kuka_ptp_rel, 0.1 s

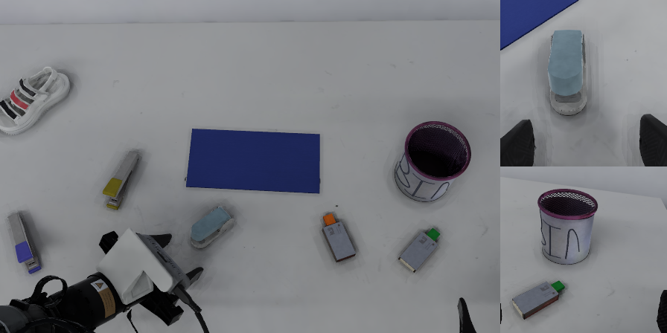R joints 4 -1 2 -1 21 -5, 175 -288 139, 96 4 -29, 7 -99 9, 88. L joints -21 95 -17 37 -43 -17, 266 105 38, 54 -62 -57, -74 -67 2, 59. Camera 1 8 868, 44 0 -90, -1 -100 0

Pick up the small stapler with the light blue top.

L: PTP_REL {A1 -0.16, A2 0.27, A3 -0.28, A4 -0.39, A5 -0.19, A6 0.37}
L: GRIP(57.5)
